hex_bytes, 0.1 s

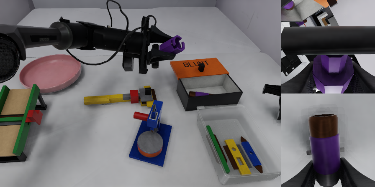R 406 398 346, 4 100 -5, 88 -6 -48, 30. L 80 258 466, 98 19 5, 4 -48 88, 42. Camera 427, 0 67 74, 100 0 0

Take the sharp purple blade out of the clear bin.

800800800800800800FFF800800800800800800FFF
